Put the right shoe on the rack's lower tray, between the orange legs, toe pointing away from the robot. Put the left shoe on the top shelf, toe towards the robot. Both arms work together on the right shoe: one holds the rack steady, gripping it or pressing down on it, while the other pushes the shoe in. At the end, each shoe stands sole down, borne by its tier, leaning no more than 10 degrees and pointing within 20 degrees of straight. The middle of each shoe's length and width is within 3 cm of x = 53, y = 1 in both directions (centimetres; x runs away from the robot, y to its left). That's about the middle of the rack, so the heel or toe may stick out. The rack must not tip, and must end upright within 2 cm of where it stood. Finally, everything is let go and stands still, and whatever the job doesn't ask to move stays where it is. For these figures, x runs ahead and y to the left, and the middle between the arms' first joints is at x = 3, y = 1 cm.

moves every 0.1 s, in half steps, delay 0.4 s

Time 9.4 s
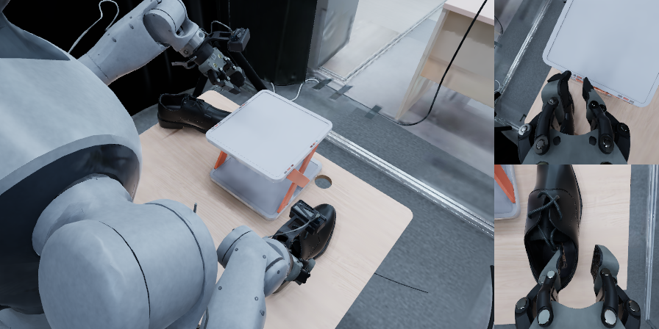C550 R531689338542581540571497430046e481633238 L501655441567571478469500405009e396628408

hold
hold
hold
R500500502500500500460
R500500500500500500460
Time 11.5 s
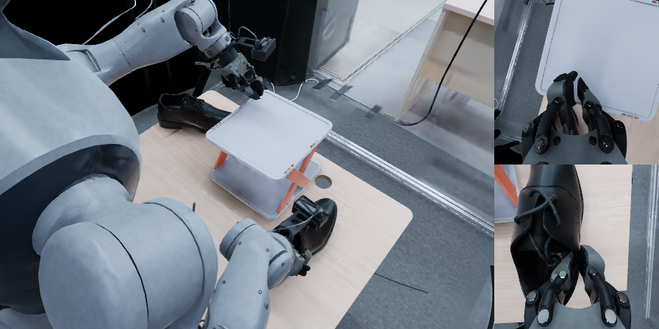C550 R532686339541582539571498430006e483634240 L509657438562573471459499409000e405621413

R504496502
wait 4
R488498479500490500496 L500508502
R475498457500482500496 L500516502
R452504426496468500496 L500520500
R436506408496458500496 L500520498e484488516
R418508426494452501496 L500520498e481484522
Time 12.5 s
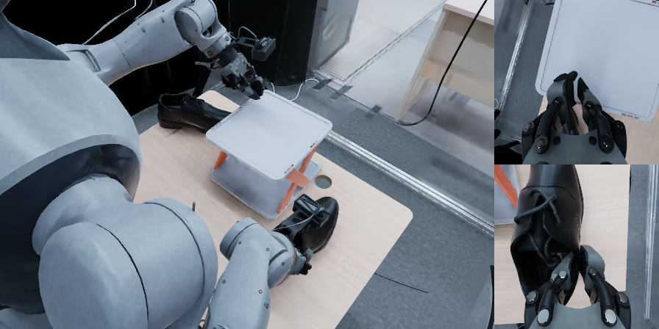C550 R532685339541581542573498432006e483630236 L509657439563573471459500409000e405620413

R409510453494450501496 L493522505
R415506519498464502496 L498520502
R430506567496480502496 L500520502
R446498607502492500496 L500514500e488484517
R460494618504502500496 L500506496e483478522
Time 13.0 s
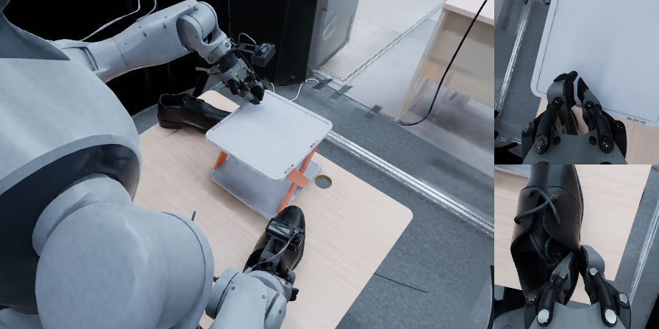C550 R516684325525581554593496463006e482615223 L509662439563572471459499409000e403619416

R468498621504512502496 L494506503
R469496627504516502496 L496506502
R473496628504522502496 L496506502
R473498628504526502496 L496506502e488484515
R479500616504528502496 L496506502e488480519
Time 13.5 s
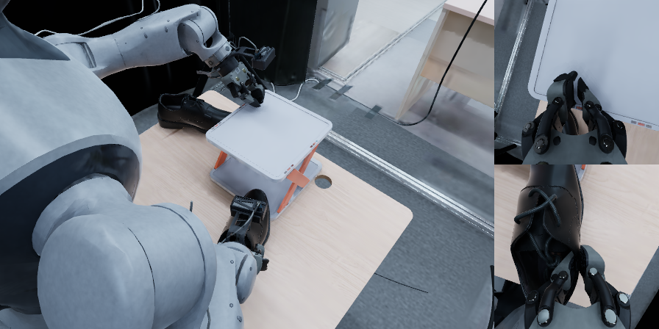C550 R504686349524582552594494465006e483630239 L509663439563572471459499409000e401616418

R482502605504526504496 L496506502
R490504589502524504496 L498504500
R495504580502522502496 L498504500
R504506573502518502496 L498504500e490480517
R510508570502516502496 L498504500e490476519
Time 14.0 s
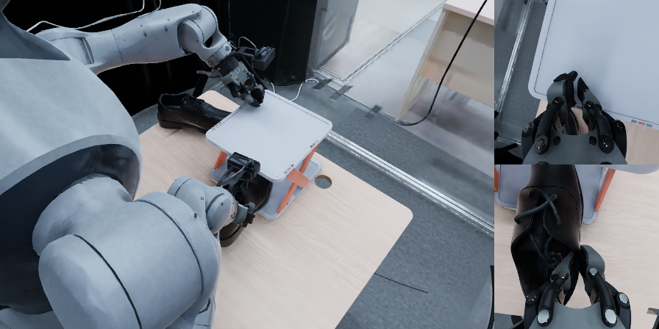C550 R501686373535581547584495446006e476646265 L509663439563572471459500409000e400614420

R517506560500512502496e474496571 L496504500
R516506552500510500496e475494562 L496504502
R505514531500506502496 L498504502
R498520516 L498504500
R495516506500500502540 L498504500e492478517
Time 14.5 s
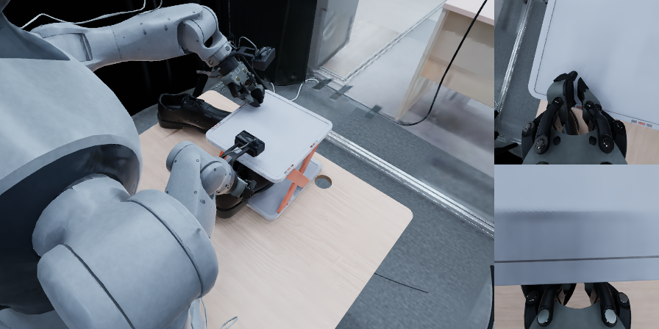C550 R505688389542581541574495433006e471648285 L509663439563572471459500409000e399612422

R496508504500500502540 L498504502e490474519
R494506501500500502532 L496504502
R492508497498500502513 L498504502
R490508497 L498504502
R490508497 L498504502
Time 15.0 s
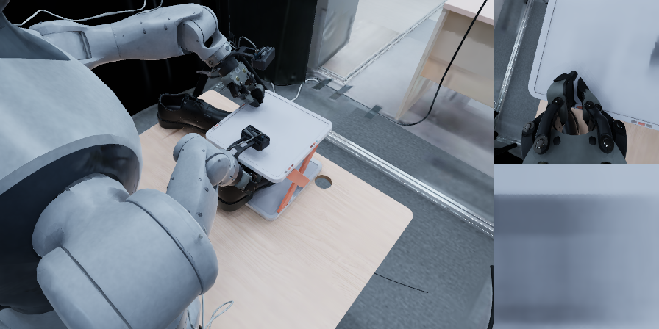C550 R506690394543581541572496431032e468648291 L509663439563572471458500409000e399611423

R492506499 L498504502
R496506498 L498504502
R496504498 L498504502
L498504502
L498504502
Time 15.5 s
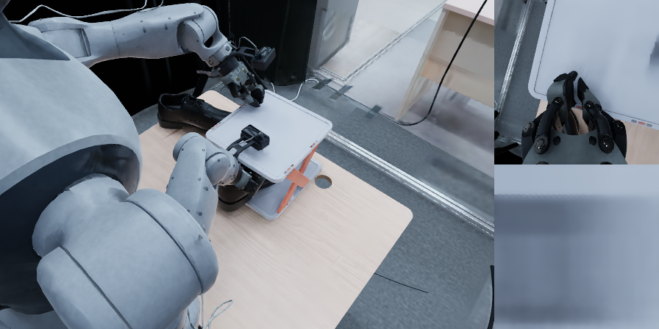C550 R506690394543581540572496431045e468648292 L509663439563572471458500409000e399609424

L498504502
L498504502
L498504502
L498504502
R495482493 L498506502
R489466487 L498508502
R482448480502496500500 L498508502
R479444473502492500500 L496510502
R468444464504486500500e468498460 L496510502e493482511
R458446459504480500500e457494451 L496510502e494480513
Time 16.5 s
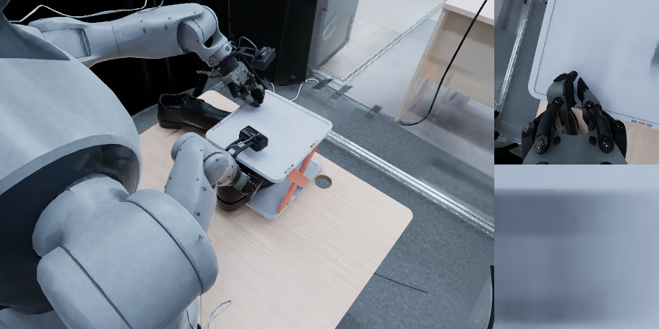C550 R504686392542582539573496431045e466648289 L509663439563572471458500409000e399609424

R437472457502468504481 L494510501
R426488463504458502481 L494510501
R428510464502456502471 L494510501
R433516466502456502481e504490428 L494510501
R458538481502464500486e504490448 L494510501
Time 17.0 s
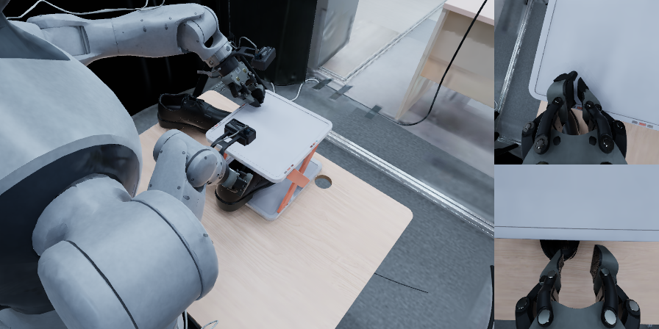C550 R494676384534581547583498444040e463647280 L509663439563572471458500409000e399608425

R475556493502474502495 L494510501e494480513
R492562499500484500492 L494510501e494476513
R498554500498488498495 L494510501
R500530500498494500500 L494510501
R504510500 L494510501
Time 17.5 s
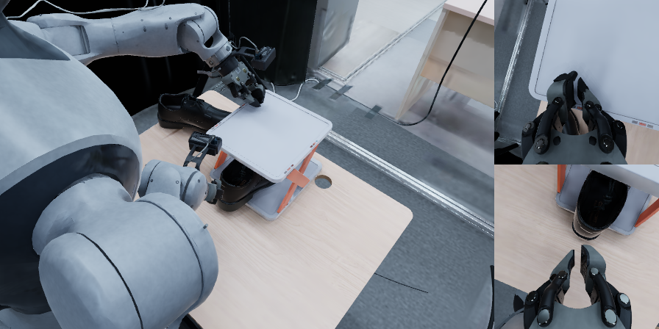C550 R479682380514580558597501475006e464646267 L509663439563572471459500409000e399607425

R506498503 L494510501
L494510501
L494510501
L494510501
L494510501
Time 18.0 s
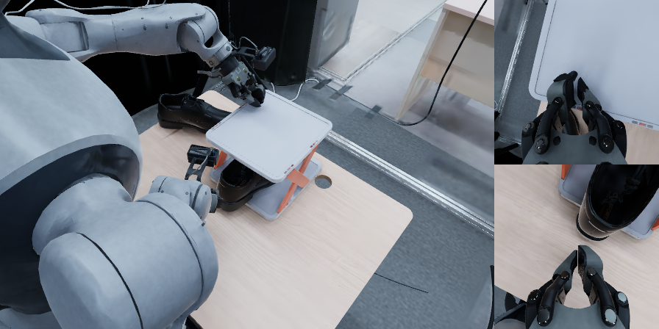C550 R479689380511581558598501480000e467646266 L509663439563572471458500409000e398605426

L494510501
L494510501
L494510501
L494510501
L494510501
L494510501
R507500507 L494510501
R517500512 L494510501
R522500517 L494510501
R520500518502500498500 L494510501
R520498522 L494510501
R519498524504500498500 L494510501
R521496529 L494510501e495480511
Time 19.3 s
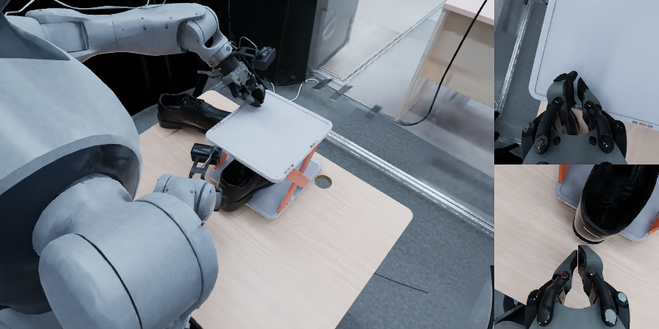C550 R482689381511581558598501480000e468646267 L509663439563572471458500409000e398605426

R523498529506500499500 L494510501e495478511
R525498529506502499500 L492510503
R525498529506502497500 L492510503
R525496529506500497500 L492510503
R523496529506500499500 L492510503
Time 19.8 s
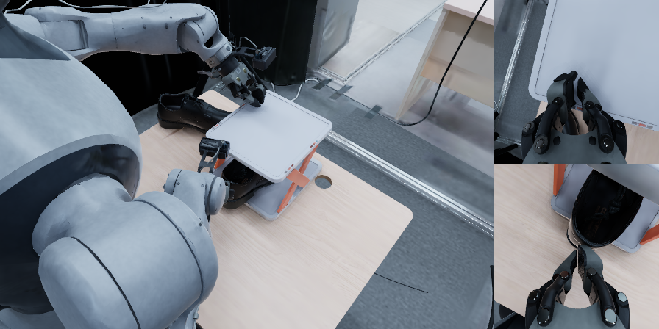C550 R486688387512578561598500481000e470647271 L510663439563572471458500409000e398604427

R516498518 L494504503
R507498507 L494498503
L494498503e493482509
L496500504e493482509
L496500504
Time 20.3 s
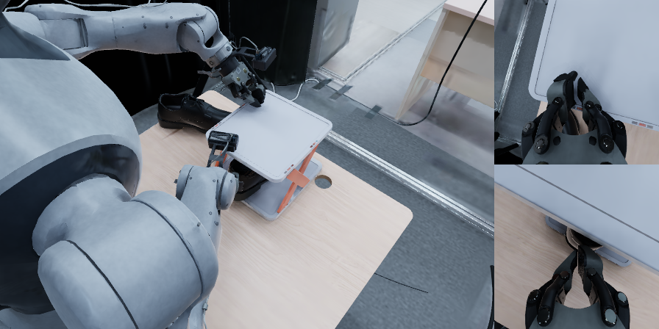C550 R492688393513575565598499481000e472648275 L509663438563572471458500409000e398603427

L498500504
L498500504
L498500504
L498500504
hold
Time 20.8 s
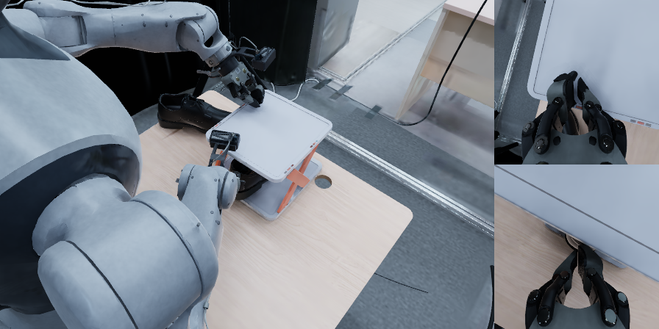C550 R492688394513575565598500481000e472648275 L509663438562573471458500409000e398601428

hold
hold
hold
R494496479 L489482505502498504500
R490492461 L477464507503498508500
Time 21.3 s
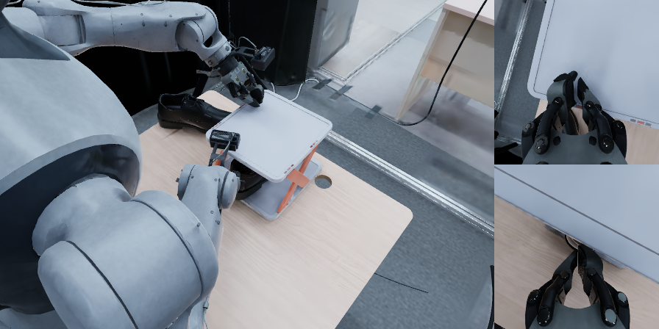C550 R492688394513575565598500481000e472648274 L509663439563572471459499409000e397600429

R496490429500502500500 L456444515507498513500
R504488408 L441434521510498517500
R531486401500504498534 L420452531511498523514
R553486407502506498534 L412472534511496527511
R568486411504508498540 L403488535511496527516
R570488413502508498535 L406490534513496528509
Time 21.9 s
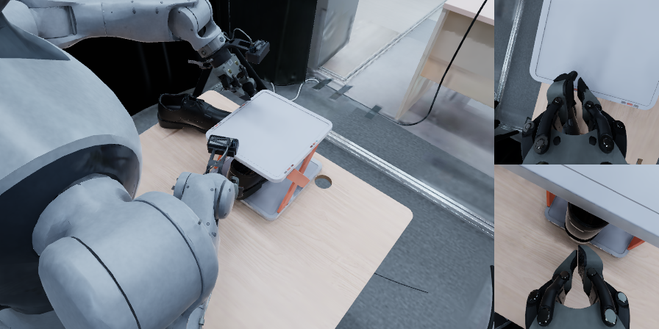C550 R492685383514574565598500479000e472646265 L498656442554581476461498408000e391595431

R572488414502508496540 L403492535513496528514
R570486415502508496537 L406492534511496527510
R568488415502508498540 L405498536511494529517
R563488421502508498533 L406504534513496530512
R549492437500506498531 L412524530513496530511
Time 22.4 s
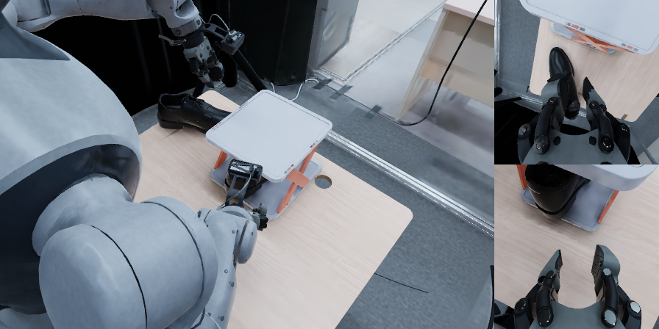C550 R508680362519571568596500472064e474637245 L473654451531594487465499406021e381587433

R533494453500504498518 L416540531513496532505
R515496476500502500509 L439566519509496527505
R503500490 L460582514507496523500
R496498500 L480572502504498517500e530506503
R496498500 L490554501503500510500e526496503
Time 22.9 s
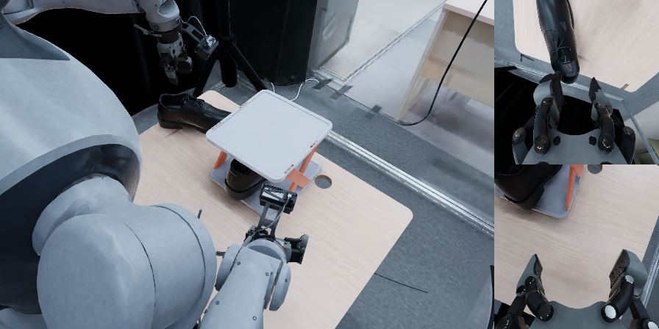C550 R522677346525569568594499466119e474628232 L448659461503600499470500405040e376584434

L500522504
L506504501
L510496499
L510496499
L510496499
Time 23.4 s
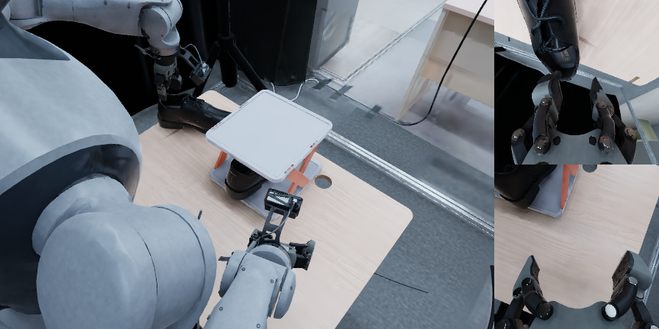C550 R523677345525569568594499466120e474626231 L440674463488599504473500404042e379586434

L506496499
L504498498
hold
hold
hold
L502524498
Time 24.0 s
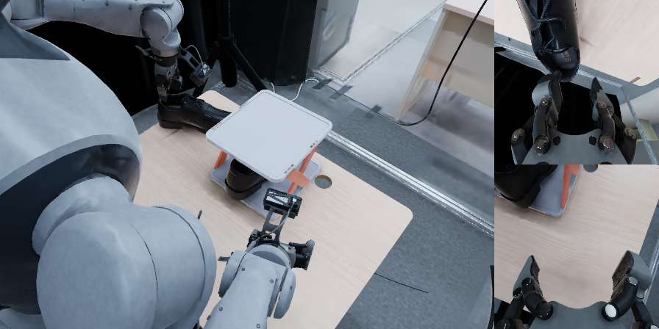C550 R522677345525569568594499466120e474626231 L441674463489599504472501404042e380586434

L504548498
L498562498
L494562497
L492560499
L492558499
L492554499
L492552499
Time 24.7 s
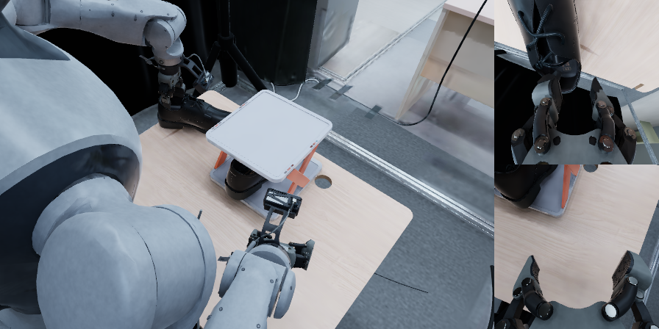C550 R522677345525569568594500466120e474626231 L442684463490599504472501404042e383590433

L494532499
L494512499
hold
hold
hold
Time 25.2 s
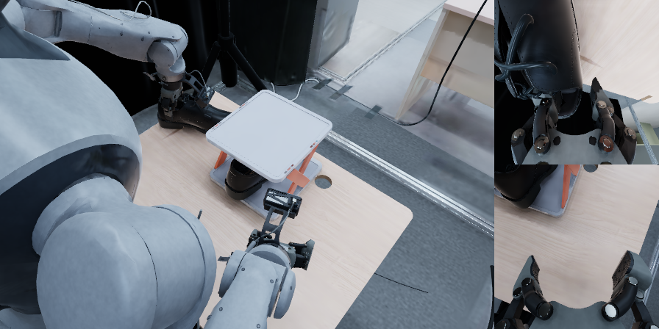C550 R522677345525569568594500466120e474626231 L441695463489599504472501404042e386595432

hold
L498502500498500500460
L498500500498500500460
L500500500500500500470
L500500500500500500490
L500500500500500500493
L500500500500500500494
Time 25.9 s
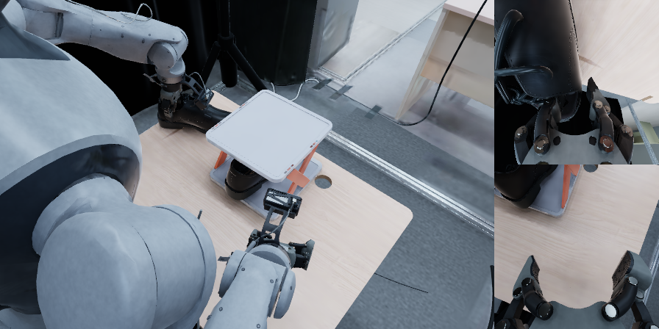C550 R522677345525569568594500466120e474626231 L441696463489599503472500404010e386595432

L500500500500500500494
L500480500
L500458500
L504424504
L505402507
L507390507
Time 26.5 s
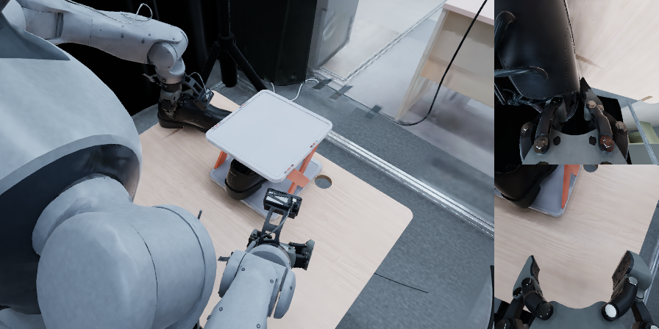C550 R522677345525569568594500466120e474626231 L441695462488599503472500404007e385594432

L507388505
L507388505
L507388505
L507390505
L507394505e490438503
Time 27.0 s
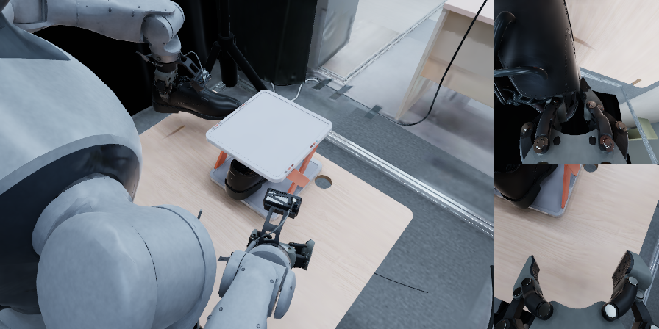C550 R522677345525569568594500466120e474626231 L440673462488599502472499404007e380585434

L506416505e496434502
L501436508
L499466506
L502486502
hold
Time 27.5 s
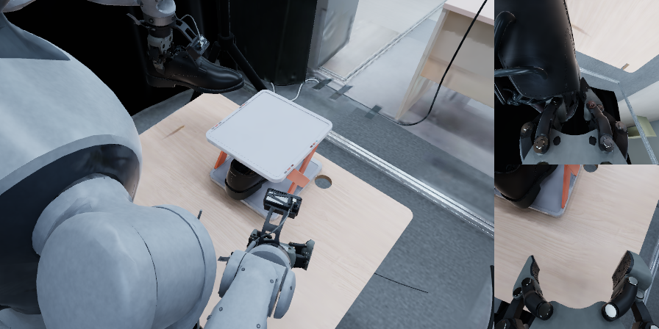C550 R522677345525569568594500466120e474626231 L441647463489599503472499404007e376574435

hold
hold
hold
hold
hold
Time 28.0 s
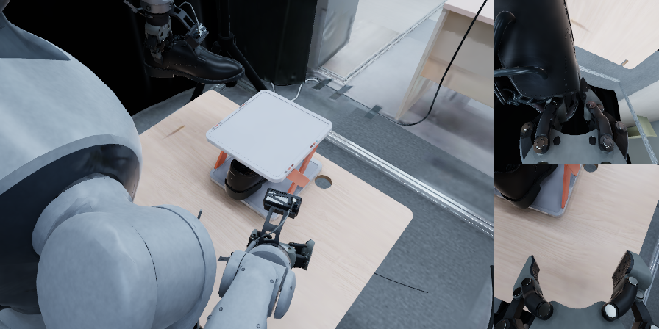C550 R522677345525569568594500466120e474626231 L441644463489599503472500404007e376570435

hold
L511500495502510498494
L523500491504520496494
L542498483507534495494
L553498476509544495494e524476501
L562498471511550495494e528472501
L559496475513550495494
L561496475509552495494
L563496473508552497494
L559496477506546499494e534486500
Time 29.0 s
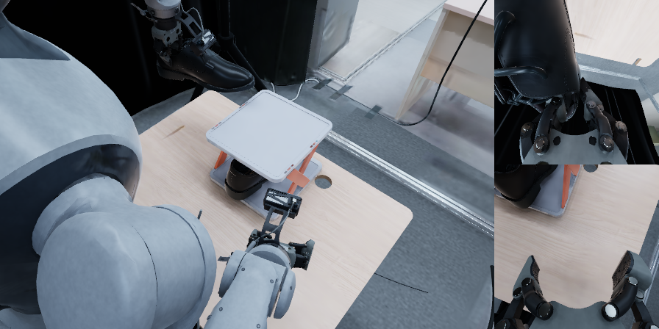C550 R522677345525569568594500466120e474626231 L451644459496599512444508417007e379568435

L553498476504540498494e534484500
L542496487506534501494
L537496490504530500494
L539494490504530500494
L538490498508532503494
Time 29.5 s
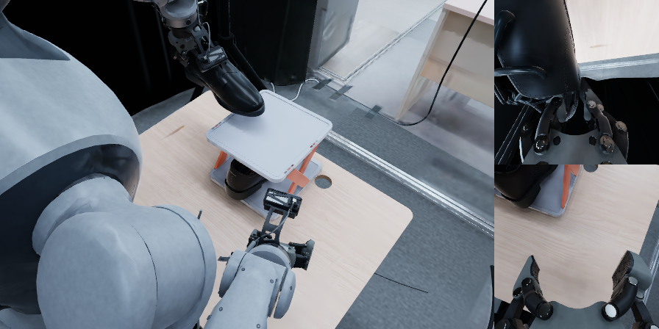C550 R522677345525569568594500466120e474626231 L466643453505598518415514449007e387564434

L545492495508538503494e560432471
L551494494508542503494
L555492494506544505494
L557496490504544504494e559480475
L562496489504544504494
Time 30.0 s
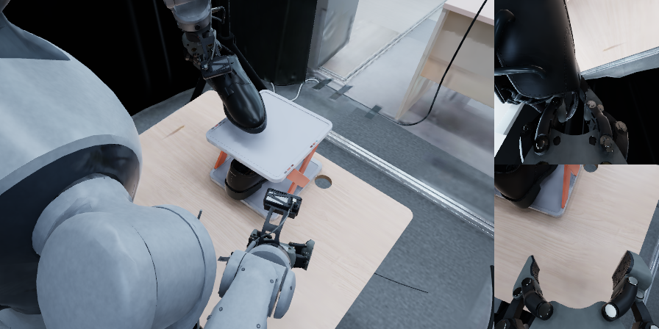C550 R522677345525569568594500466120e474626231 L477643449511598518404515477007e398552431

L563498491503544506494
L566502489501546506494
L568504490501548506494e582490451
L569506492501548508494e587500445
L571504498503550510494
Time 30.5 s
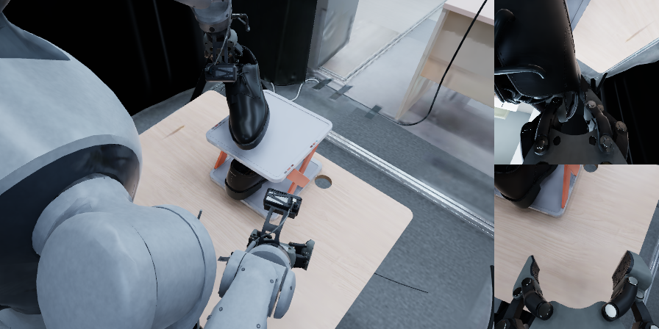C550 R522677345525569568594500466120e474626231 L492641445514598515402511518007e413546424

L569508498501546510494
L565512493501544508494
L553514496501534506494
L538514498500522504494
L522520500500512502494
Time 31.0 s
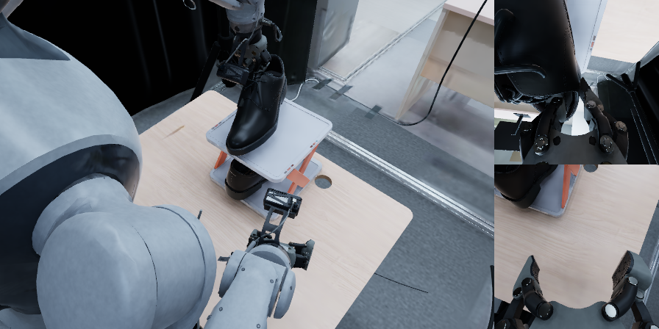C550 R522677345525569568594500466120e474626231 L510643441512599507419506559007e431550414

L514526502502508502494
L504530500
L502530500
L502518500
L502506500
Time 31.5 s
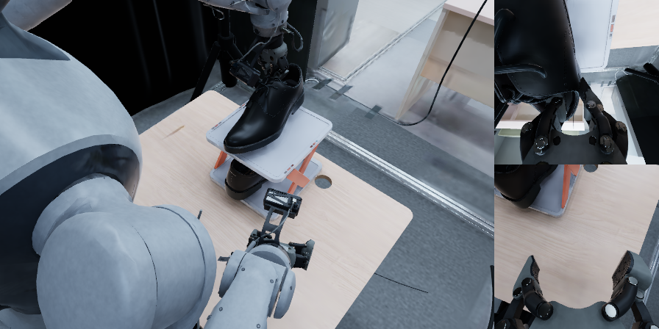C550 R522677345525569568594500466120e474626231 L518647440510599504433503574007e441560407

hold
hold
hold
L502500502500500500539
L500500502500500500539
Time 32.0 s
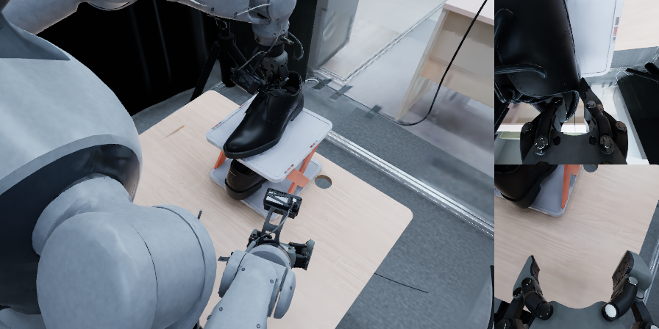C550 R522677345525569568594500466120e474626231 L519651440509599504433503574007e443564406

L500502500500500500530
L498504498500500500510
hold
hold
hold
hold
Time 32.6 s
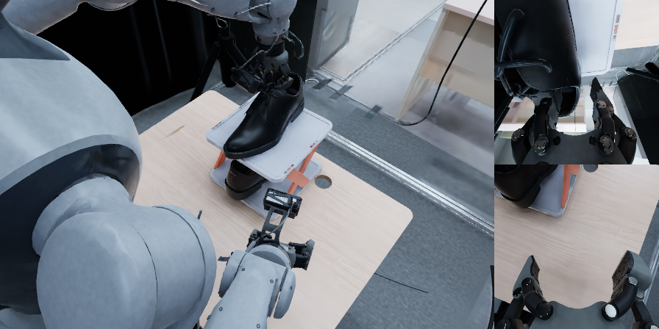C550 R522677345525569568594500466120e474626231 L519650440510599505433503574043e443564406

L496476500
L494450497
L492414499
L486394496
L448414500500490498531
L411444502500480500531
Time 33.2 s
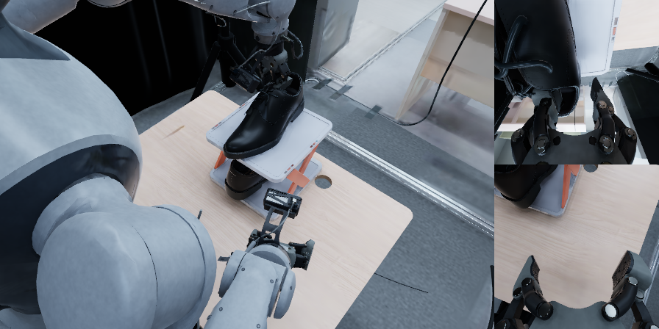C550 R522677345525569568594500466120e474626231 L518646440510599504433503574043e440559408

L387470501500478502540
L389474500500480500535e393436540
L410484498498484500540e410460534
L436488497498488498525
L468494496500494500511
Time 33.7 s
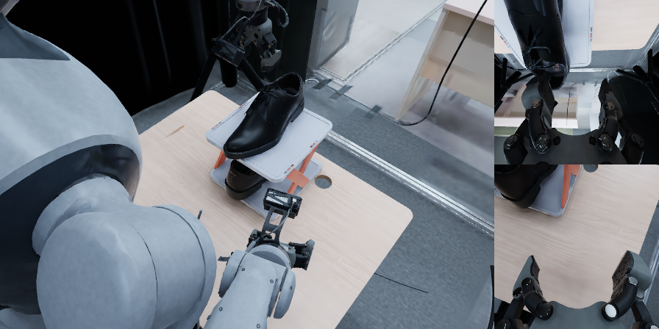C550 R522677345525569568594500466120e474626231 L503629440509599506424503565080e428541412

L488496499
hold
hold
hold
hold
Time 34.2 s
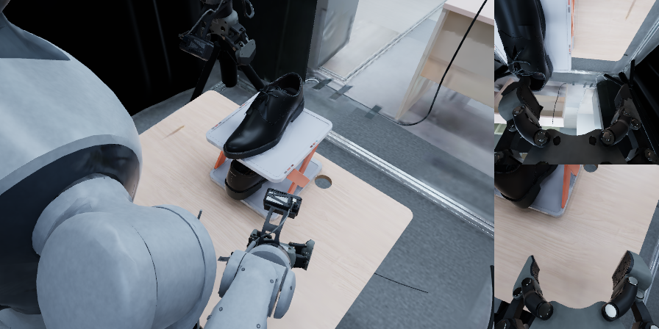C550 R522677345525569568594500466120e474626231 L489627440509599506419504558119e413532417

hold
hold
hold
hold
hold
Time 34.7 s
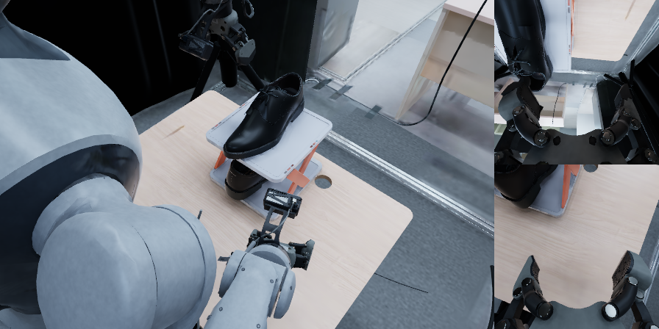C550 R522677345525569568594500466120e474626231 L489627440509599506419503558119e413532417

hold
hold
hold
hold
hold
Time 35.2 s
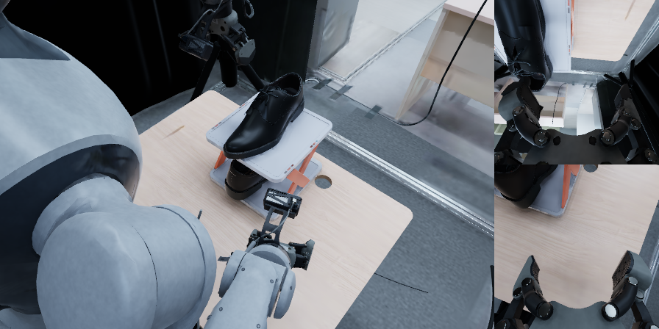C550 R522677345525569568594500466120e474626231 L489627440509599506419503558119e413532417

done
